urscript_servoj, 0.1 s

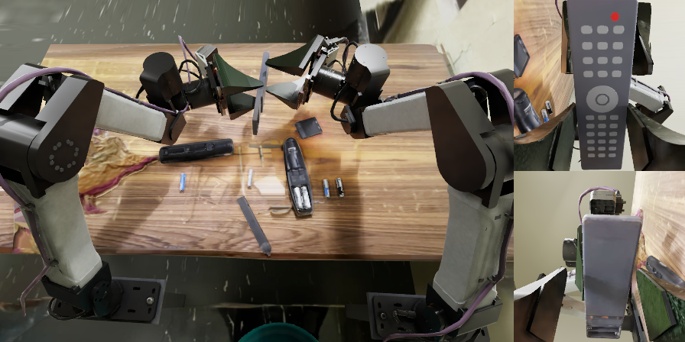R joints 19 128 71 60 -47 91, 452 1 156, 41 91 3, 3 2 -100, 74. L joints -15 122 59 63 54 -90, 411 34 148, 35 -94 0, 0 0 100, 51. Camera 8 0 594, 44 5 -90, 6 -100 -2
servoj([0.3260, 2.2369, 1.2307, 1.0508, -0.8200, 1.5856]) # right
rq_move(39) # right
servoj([-0.2700, 2.1247, 1.0282, 1.0934, 0.9477, -1.5693]) # left
rq_move(106) # left

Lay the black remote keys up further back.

servoj([0.2481, 2.0844, 1.0361, 1.0466, -0.8962, 1.5722]) # right
rq_move(22) # right
servoj([-0.1744, 2.0224, 1.0720, 0.6871, 1.0010, -1.2875]) # left
rq_move(223) # left
